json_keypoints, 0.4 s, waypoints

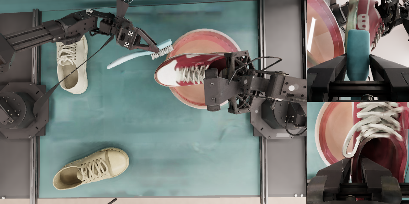R 87 -202 216, 18 25 -95, 97 13 22, 11. L 182 -20 200, -39 -92 -1, -33 13 94, 30. Camera 4 -9 854, 3 0 -100, 0 -100 0
{"right": {"points": [65.2, -231.4, 330.7, 72.3, -203.9, 213.1, 102.3, -200.0, 219.9]}, "left": {"points": [228.7, 90.6, 200.6, 173.5, -16.6, 223.0, 189.9, -23.1, 176.1]}}

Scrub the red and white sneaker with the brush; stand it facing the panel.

{"right": {"points": [65.3, -231.5, 330.7, 77.6, -203.2, 214.3, 96.9, -200.7, 218.6]}, "left": {"points": [230.1, 88.5, 208.4, 179.0, -20.1, 217.5, 185.7, -23.0, 198.9]}}
